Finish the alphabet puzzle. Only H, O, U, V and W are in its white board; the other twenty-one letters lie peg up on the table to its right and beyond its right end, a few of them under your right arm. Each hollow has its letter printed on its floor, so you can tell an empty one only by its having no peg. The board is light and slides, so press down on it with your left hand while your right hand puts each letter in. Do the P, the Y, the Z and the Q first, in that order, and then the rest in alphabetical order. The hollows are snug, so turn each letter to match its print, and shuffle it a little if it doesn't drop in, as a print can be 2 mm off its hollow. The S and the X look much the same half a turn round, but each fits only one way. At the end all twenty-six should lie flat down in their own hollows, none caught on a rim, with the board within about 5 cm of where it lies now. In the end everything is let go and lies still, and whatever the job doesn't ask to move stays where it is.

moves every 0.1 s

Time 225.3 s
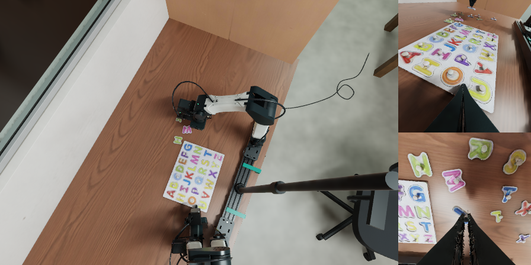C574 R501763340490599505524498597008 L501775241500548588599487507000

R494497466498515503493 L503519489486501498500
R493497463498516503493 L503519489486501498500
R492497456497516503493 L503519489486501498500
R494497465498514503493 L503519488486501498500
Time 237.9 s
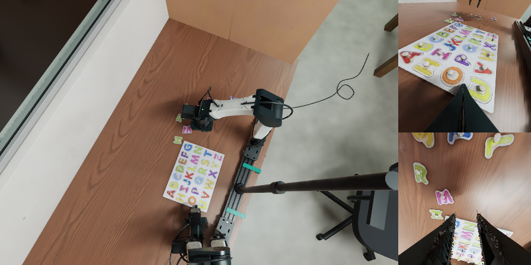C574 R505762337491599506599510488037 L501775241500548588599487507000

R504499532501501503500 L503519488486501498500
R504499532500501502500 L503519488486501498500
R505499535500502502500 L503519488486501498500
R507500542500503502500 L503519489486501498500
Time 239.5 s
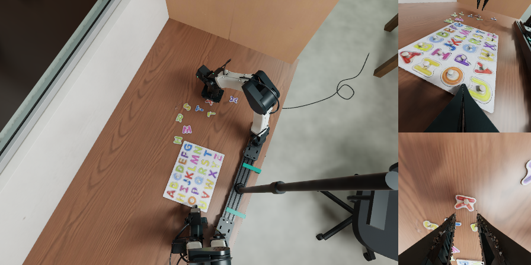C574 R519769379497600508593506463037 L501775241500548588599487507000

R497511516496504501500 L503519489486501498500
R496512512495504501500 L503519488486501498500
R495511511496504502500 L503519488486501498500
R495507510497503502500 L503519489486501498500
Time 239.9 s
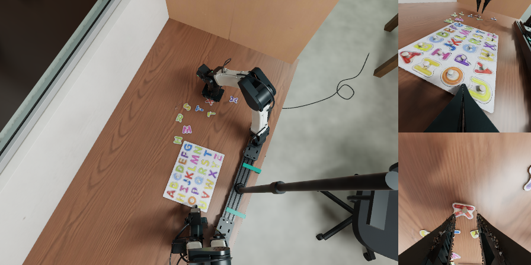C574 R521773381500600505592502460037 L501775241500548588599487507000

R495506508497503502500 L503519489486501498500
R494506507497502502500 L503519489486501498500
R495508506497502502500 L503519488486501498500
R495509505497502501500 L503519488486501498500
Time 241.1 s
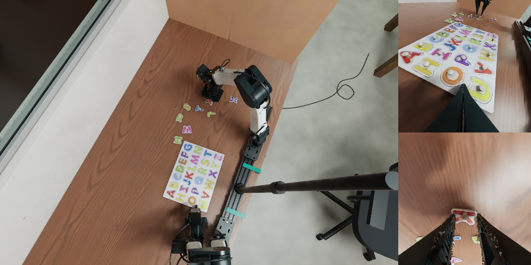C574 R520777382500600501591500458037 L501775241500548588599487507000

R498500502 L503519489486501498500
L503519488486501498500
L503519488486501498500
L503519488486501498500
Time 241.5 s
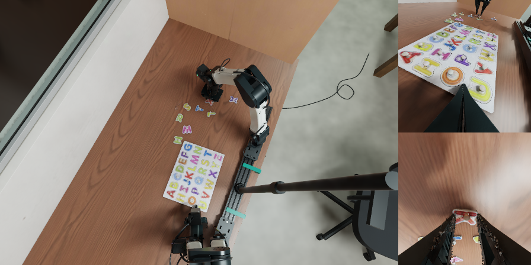C574 R520777382500600501591500458037 L501775241500548588599487507000

R500500501500500500464 L503519489486501498500
R500501501500500500464 L503519489486501498500
R500500500500500500487 L503519489486501498500
R500500500500500500493 L503519488486501498500
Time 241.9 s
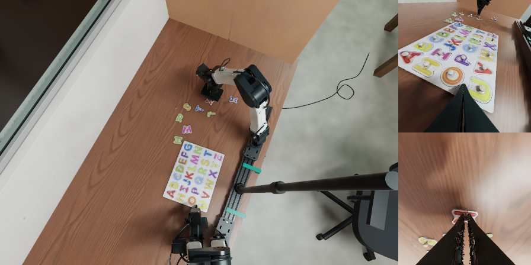C574 R520777382500600501591501458008 L501775241500548588599487507000

R496483504505497504493 L503519488486501498500
R491466508509494508493 L503519489486501498500
R489459506511487509493 L503519489486501498500
R488459501512480508493 L503519489486501498500
R489470487509474504493 L503519488486501498500
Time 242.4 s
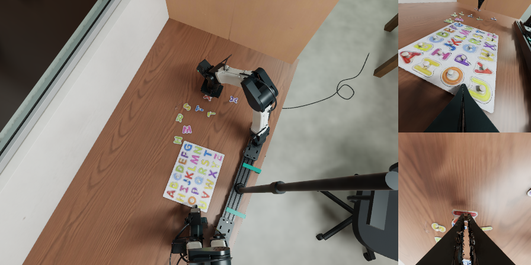C574 R517767385491599510594511467008 L501775241500548588599487507000

R491479476506471500493 L503519488486501498500
R491487466504469498493 L503519488486501498500
R494492463503469497493 L503519489486501498500
R495495462503469497493 L503519489486501498500
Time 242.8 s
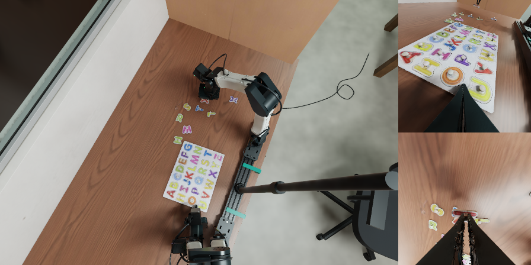C574 R512763377488599511599513495008 L501775241500548588599487507000

R496496463503469497493 L503519489486501498500
R496497463504469497493 L503519488486501498500
R496498463504469497493 L503519488486501498500
R496498463504470497493 L503519489486501498500
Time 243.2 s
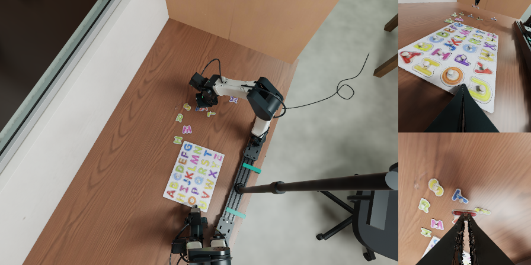C574 R509763366487599509596511525008 L501775241500548588599487507000

R496498465504470497493 L503519489486501498500
R497498466504470497493 L503519489486501498500
R498498466505470497493 L503519488486501498500
R499498466505470497493 L503519488486501498500
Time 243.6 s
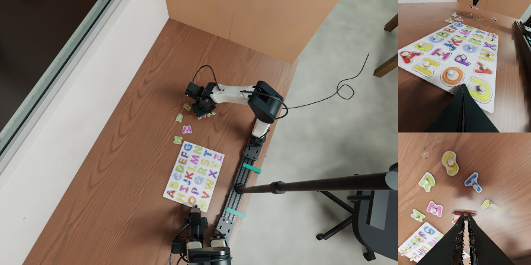C574 R506763355486599507585509552008 L501775241500548588599487507000

R499498466505470497493 L503519488486501498500
R499498467505470497493 L502519489486501498500
R500498467504470497493 L503519489486501498500
R501498467504470497493 L503519489486501498500
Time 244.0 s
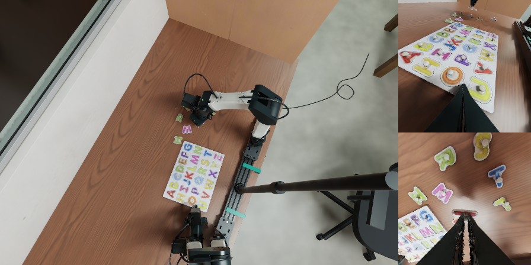C574 R503763345486599505567506574008 L501775241500548588599487507000

R500498467505470497493 L503519488486501498500
R500498467505470498493 L503519488486501498500
R499498468505470498493 L503519489486501498500
R499498469504471498493 L503519489486501498500
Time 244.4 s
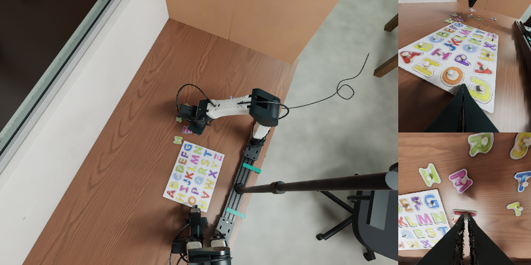C574 R501763334486599503543503590008 L501775241500548588599487507000

R498498469504471498493 L503519489486501498500
R496498469504470498493 L503519488486501498500
R494498469504470498493 L503519488486501498500
R493499470504470498493 L503519488486501498500
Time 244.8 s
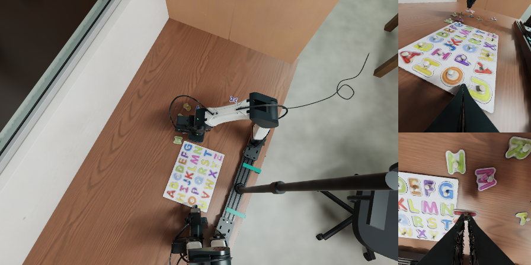C574 R499763323487599501515501599008 L501775241500548588599487507000

R494500470504470499493 L502519489486501498500
R494500470504470499493 L503519489486501498500
R495500469505470498493 L503519489486501498500
R494499470505470498493 L503519488486501498500
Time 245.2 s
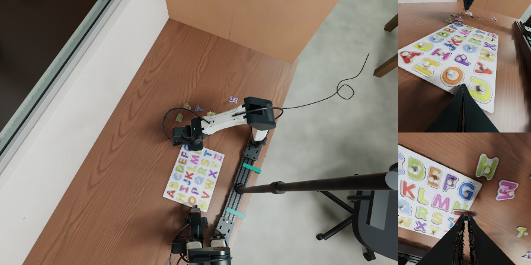C574 R496763313488599499487499599008 L501775241500548588599487507000

R494499470504470499493 L503519488486501498500
R494499470504469499493 L503519489486501498500
R495500470504469499493 L503519489486501498500
R495500469504469499493 L503519489486501498500
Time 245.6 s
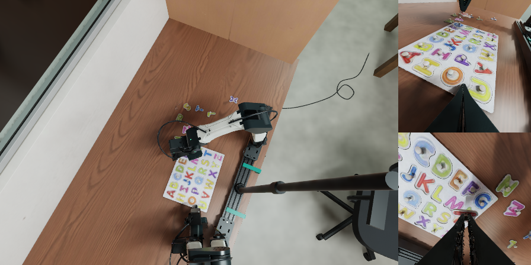C574 R493763303489599498459498591008 L501775241500548588599487507000

R496500470504469499493 L503519488486501498500
R495500470504469499493 L503519488486501498500
R495500470504469499493 L503519488486501498500
R495500470503469499493 L503519489486501498500
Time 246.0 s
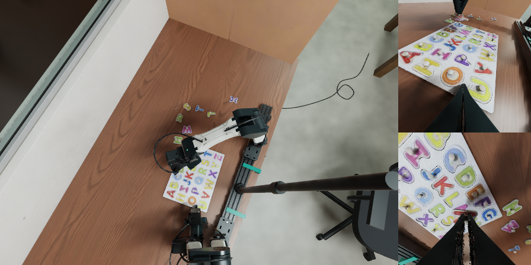C574 R491763293491600497434497575008 L501775241500548588599487507000

R496500469503469499493 L503519489486501498500
R496503469503469499493 L503519489486501498500
R496506469503469499493 L503519488486501498500
R498511472503471498493 L503519488486501498500
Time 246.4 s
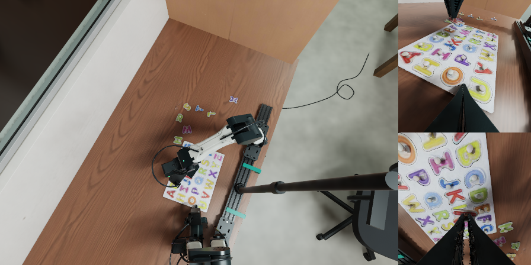C574 R488765283492600496416496554008 L501775241500548588599487507000

R501512477504474497493 L503519489486501498500
R502511481504478496493 L503519489486501498500
R503508486503483497493 L503519489486501498500
R503508491502486498493 L503519488486501498500
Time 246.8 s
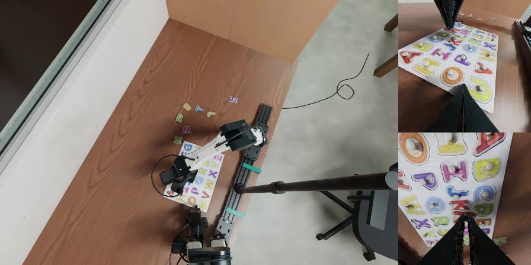C574 R488768278497600497407498537008 L501775241500548588599487507000

R504508494502487497493 L503519488486501498500
R504509494503487497493 L503519488486501498500
R505509494503488497493 L503519489486501498500
R506509494503488497493 L503519489486501498500
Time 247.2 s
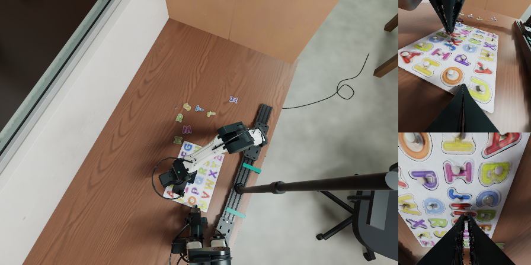C574 R488771277499600498404500529008 L501775241500548588599487507000

R506508494502488497493 L503519489486501498500
R505507495502489497493 L503519488486501498500
R505504496502492498493 L503519488486501498500
R505502496502494499493 L503519489486501498500
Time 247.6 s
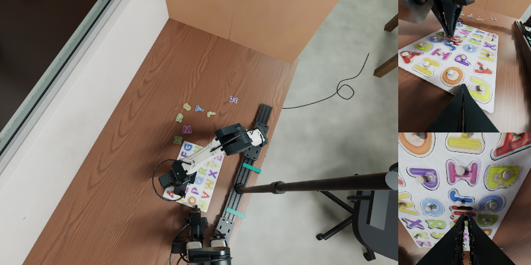C574 R488773276501600499403502523008 L501775241500548588599487507000

R505500496502495499493 L503519489486501498500
R504500496501496499493 L503519489486501498500
R504501497501496499493 L503519488486501498500
R503501498501497499493 L503519488486501498500
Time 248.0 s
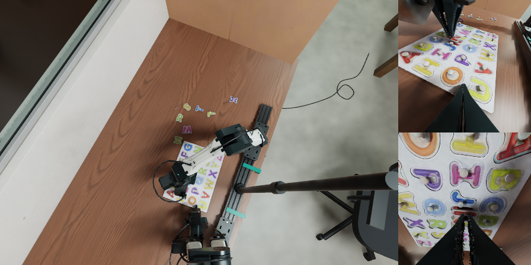C574 R489773275502600499402502521008 L501775241500548588599487507000

R503501499 L503519488486501498500
L503519489486501498500
L503519489486501498500
L503519489486501498500
L503519488486501498500
R501503501501502499493 L503519488486501498500
R502505501501504498493 L503519489486501498500
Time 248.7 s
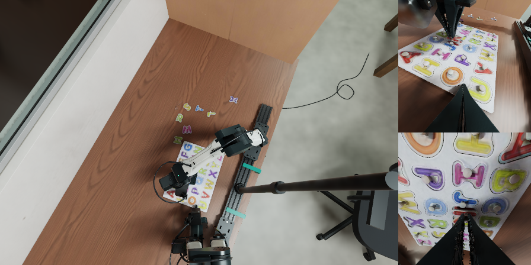C574 R489773275503600500402503519008 L501775241500548588599487507000

R503508502501504498493 L503519489486501498500
R503509502501504498493 L503519489486501498500
R503509502501503498493 L503519488486501498500
R503508502501503498493 L503519488486501498500
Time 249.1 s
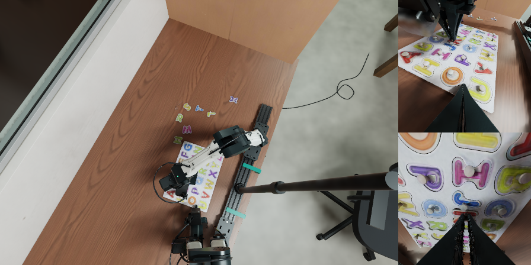C574 R490775276505600502402505520008 L501775241500548588599487507000

R501503501501503499493 L503519488486501498500
R500500501500503500493 L503519489486501498500
L503519489486501498500
L503519489486501498500
L503519488486501498500
L503519488486501498500
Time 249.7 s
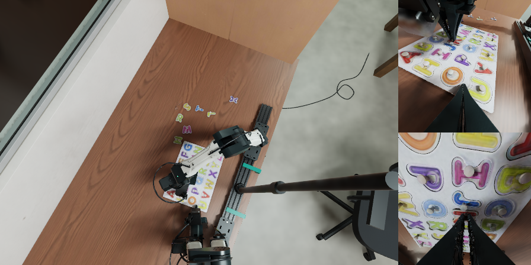C574 R490775276505600502402505520008 L501775241500548588599487507000

L503519489486501498500
L503519489486501498500
L503519489486501498500
L503519488486501498500
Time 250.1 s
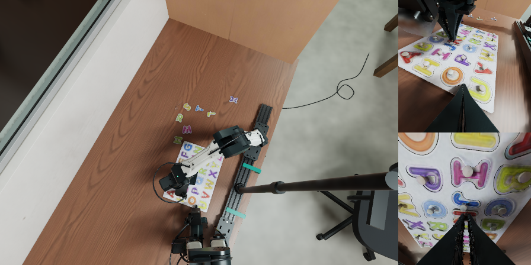C574 R490775276505600502403505522008 L501775241500548588599487507000

L503519488486501498500
L503519488486501498500
L503519489486501498500
L503519489486501498500
L503519489486501498500
L503519488486501498500
L503519488486501498500
L503519488486501498500
L503519489486501498500
L503519489486501498500
L503519489486501498500
L503519488486501498500
R497502498499501501493 L503519488486501498500
R492503495498501503493 L503519489486501498500
R493503496498501502493 L503519489486501498500
R492503495498501503493 L503519489486501498500
R490504493497501504493 L503519488486501498500
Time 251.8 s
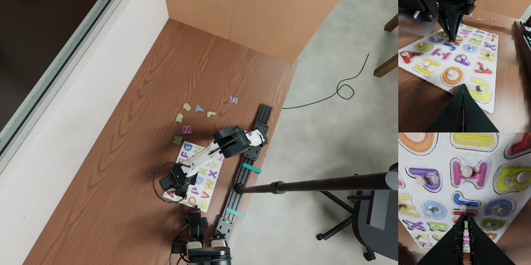C574 R490775276504600501403504523008 L501775241500548588599487507000

R493505495498501502493 L503519488486501498500
R497504498500501500493 L503519488486501498500
R498505499 L503519489486501498500
R500503500501501499493 L502519489486501498500
R502501502 L503519489486501498500
L503519488486501498500
L503519488486501498500
L503519489486501498500
L503519489486501498500
L503519489486501498500
L503519488486501498500
L503519488486501498500
L503519488486501498500
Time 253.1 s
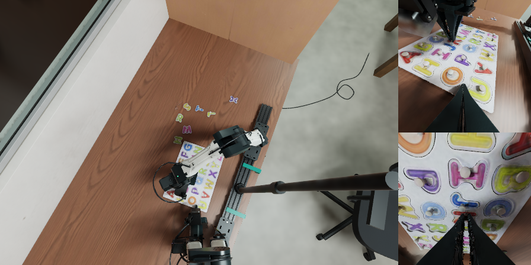C574 R490776276504600501403503524008 L501775241500548588599487507000

R500500500500500500519 L503519489486501498500
R499499500500500500519 L503519489486501498500
R494480498498503505514 L503519489486501498500
R488459495495507510500 L503519488486501498500
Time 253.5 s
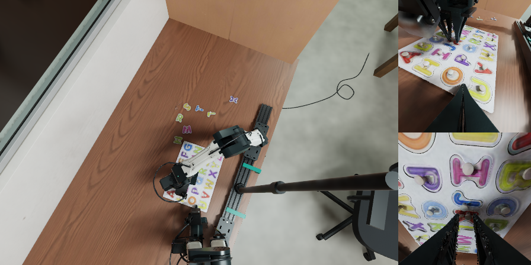C574 R491775276505600502403504525026 L501775241500548588599487507000

R489450498495514510512 L503519488486501498500
R490445502495521510511 L503519488486501498500
R493456513496525508505 L503519489486501498500
R494466522496528508500 L503519489486501498500
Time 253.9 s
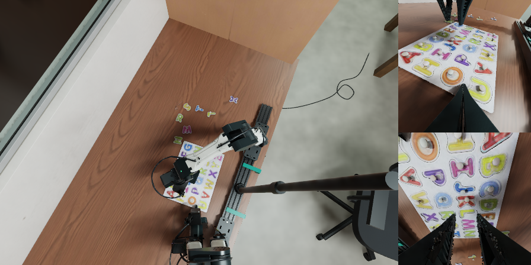C574 R491764279500600500410500543036 L501775241500548588599487507000

R499475533497529507500 L503519489486501498500
R503481537497529506500 L503519488486501498500
R499485525498520506500 L503519488486501498500
R498486524497520507500 L503519489486501498500
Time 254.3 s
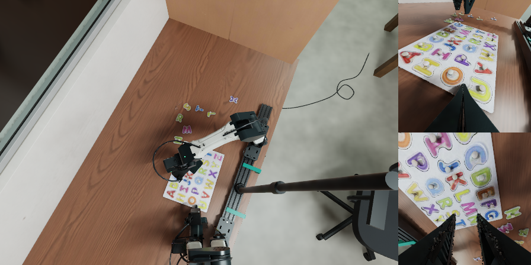C574 R495761290499600500424500565036 L501775241500548588599487507000

R499488528497521508500 L503519489486501498500
R498487523498517507500 L503519489486501498500
R497488526498518508500 L503519488486501498500
R498491529498520508500 L503519488486501498500
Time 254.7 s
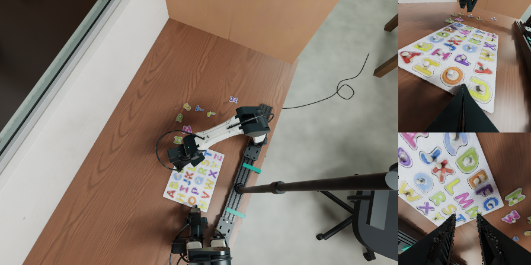C574 R497761299497600500439498579036 L501775241500548588599487507000

R498492525498517507500 L503519488486501498500
R497491527498518507500 L503519489486501498500
R498492530499520508500 L503519489486501498500
R498492525499516507500 L503519489486501498500
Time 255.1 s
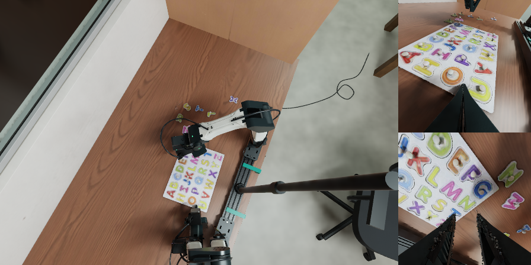C574 R500762309496600500456498590036 L501775241500548588599487507000

R498492528499518507500 L503519488486501498500
R499493532499520508500 L503519488486501498500
R498492527499516507500 L503519489486501498500
R498492528499517507500 L503519489486501498500
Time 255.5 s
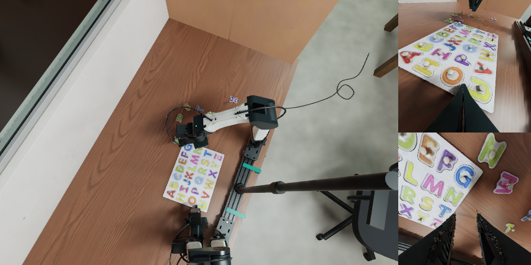C574 R503763319494600501474497597036 L501775241500548588599487507000

R498493532500519508500 L503519489486501498500
R498493527500516507500 L503519488486501498500
R498493528500517507500 L503519488486501498500
R499493533500519508500 L503519488486501498500
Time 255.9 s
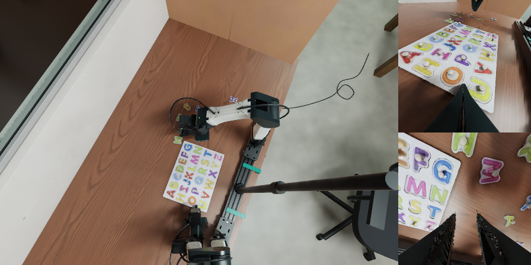C574 R506764328493600502493497600036 L501775241500548588599487507000

R498493529500516507500 L503519489486501498500
R499493530500517507500 L503519489486501498500
R499494533501519507500 L503519489486501498500
R499493529501516507500 L503519488486501498500
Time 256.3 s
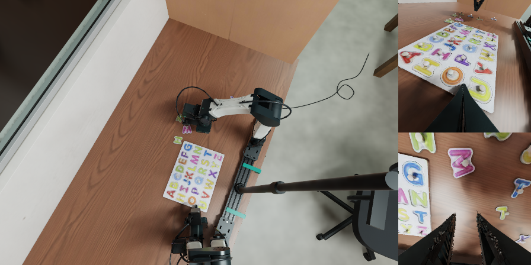C574 R509765338493600504513497599036 L501775241500548588599487507000

R499495530501516507500 L503519488486501498500
R500497534501518507500 L503519489486501498500
R499497530501516506500 L503519489486501498500
R501498531501517506500 L503519489486501498500
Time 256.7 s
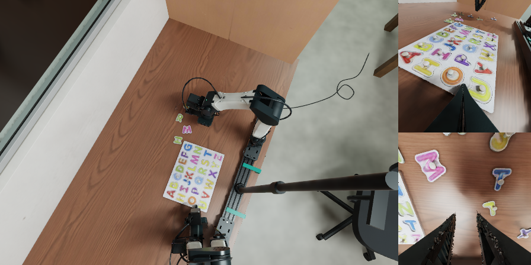C574 R512766348491599506532497595036 L501775241500548588599487507000

R502499535501518506500 L503519488486501498500
R502499530500515505500 L503519488486501498500
R502503528499515503500 L503519488486501498500
R502507526499515501500 L503519489486501498500
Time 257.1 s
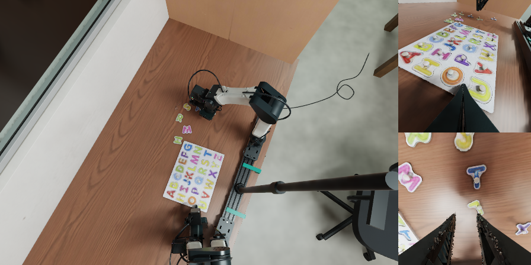C574 R515768357492599507548498587036 L501775241500548588599487507000

R502508526498516501500 L502519489486501498500
R499508520498515501500 L503519489486501498500
R496507516498514502500 L503519488486501498500
R493506513498513502500 L503519488486501498500
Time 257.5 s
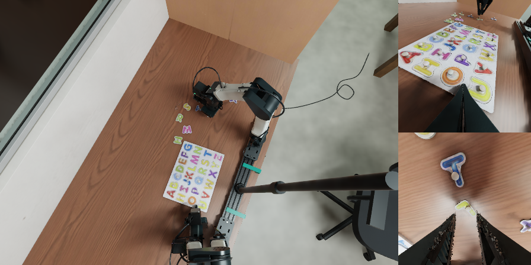C574 R520773361498600504561498579036 L501775241500548588599487507000

R492504512499512503500 L503519489486501498500
R489500511500508504500 L503519489486501498500
R488499509500505504500 L503519489486501498500
R488500508500502503500 L503519488486501498500
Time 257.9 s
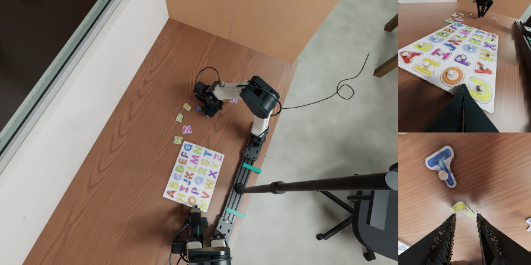C574 R521775361501600502567498574036 L501775241500548588599487507000

R488502507500501503500 L503519488486501498500
R488502507500501502500 L503519488486501498500
R488501508 L503519489486501498500
R487498508501500504500 L503519489486501498500
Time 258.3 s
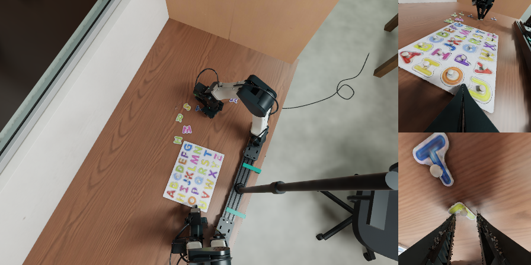C574 R522778361503600500568498573036 L501775241500548588599487507000

R486496509502500505500 L503519489486501498500
R486496509502500505500 L503519488486501498500
R486496509502500505500 L503519488486501498500
R486496509501500505500 L503519489486501498500
R486496509501500505500 L503519489486501498500
R488496508501500504500 L503519489486501498500
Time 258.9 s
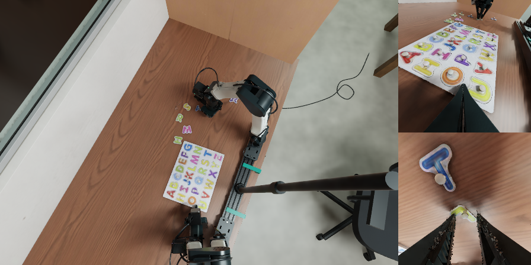C574 R520777362501600501568499573036 L501775241500548588599487507000

R492496505 L503519488486501498500
R496498503 L503519488486501498500
R498499501 L503519488486501498500
L503519489486501498500
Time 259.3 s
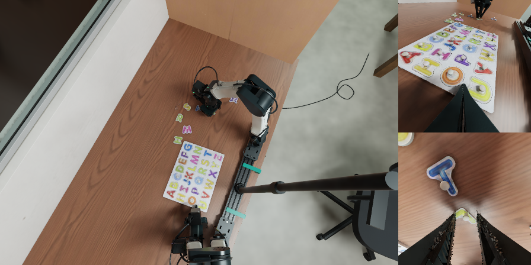C574 R519777363499600501568500573036 L501775241500548588599487507000

L503519489486501498500
L503519489486501498500
L503519488486501498500
L503519488486501498500
R501501500500500500464 L503519489486501498500
R501501500500500499464 L503519489486501498500
R501500500500500500487 L503519489486501498500
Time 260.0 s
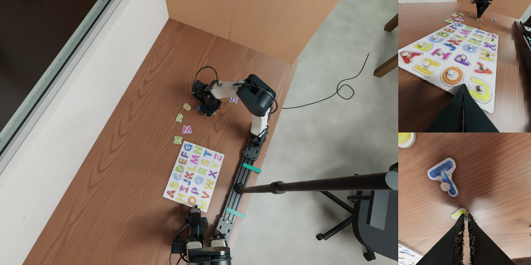C574 R518777363499600501568500573008 L501775241500548588599487507000

R500500500500500500493 L503519488486501498500
R495484504504497505493 L503519488486501498500
R489468507508495510493 L503519488486501498500
R486462504510488511493 L503519489486501498500
R486462500511481510493 L503519489486501498500
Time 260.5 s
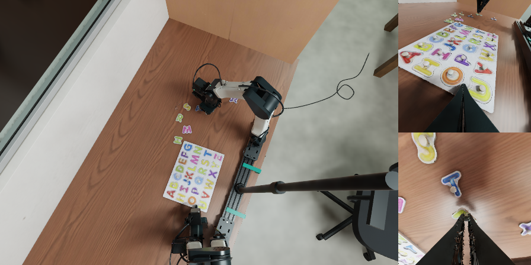C574 R516770365491599507565501576008 L501775241500548588599487507000

R489473489508476506493 L503519489486501498500
R490480479507472502493 L503519488486501498500
R492485473506471500493 L503519488486501498500
R495490471505471498493 L503519489486501498500
